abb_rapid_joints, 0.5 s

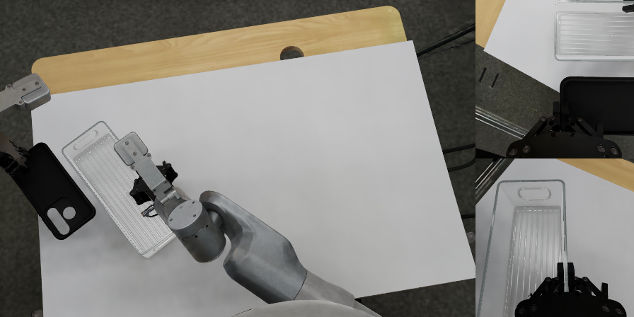R joints 13 -8 -48 -86 25 52 -30, 433 150 60, 62 36 -70, 50 -87 0, 4. L joints -102 60 117 -82 -41 40 -57, 469 338 167, 12 -21 -97, -87 -50 0, 2. Camera 132 23 1124, 27 -4 -96, -16 -99 0
T_ROB_R: MoveAbsJ [12.9,-8.1,-47.6,-86.0,25.1,52.5,-30.1], vmax, fine, tool0;
T_ROB_R: g_MoveTo 4.4;
T_ROB_L: MoveAbsJ [-102.4,60.1,117.4,-82.4,-41.3,40.1,-57.3], vmax, fine, tool0;
T_ROB_L: g_MoveTo 1.9;

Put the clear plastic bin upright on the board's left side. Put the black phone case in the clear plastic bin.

T_ROB_R: MoveAbsJ [15.9,-6.0,-50.4,-88.3,33.8,53.5,-36.4], vmax, fine, tool0;
T_ROB_R: g_MoveTo 27.9;
T_ROB_L: g_MoveTo 0.0;
